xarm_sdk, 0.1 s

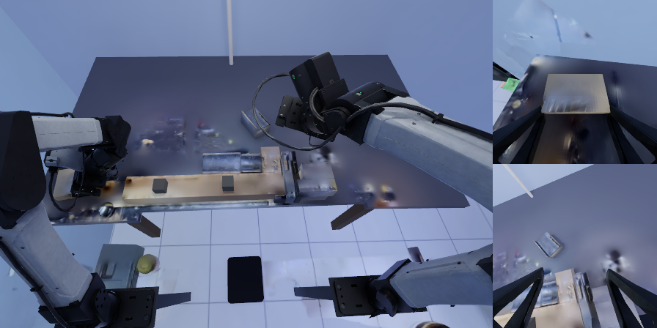R 389 -154 177, 63 -4 -77, -26 -95 -17, 91. L 316 458 21, -14 78 -61, 99 16 -1, 86. Camera 26 12 612, 48 -4 -87, -5 -100 2
right.set_servo_cartesian([389.1, -154.5, 177.2, -167.9, -37.8, -22.9])
right.set_gripper_position(791)
left.set_servo_cartesian([315.7, 458.2, 21.5, -179.0, -52.3, 98.6])
left.set_gripper_position(748)

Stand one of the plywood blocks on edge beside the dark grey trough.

right.set_servo_cartesian([389.1, -154.4, 177.2, -168.0, -37.7, -22.8])
right.set_gripper_position(793)
left.set_servo_cartesian([320.3, 438.6, 69.5, -178.7, -45.5, 97.8])
left.set_gripper_position(397)
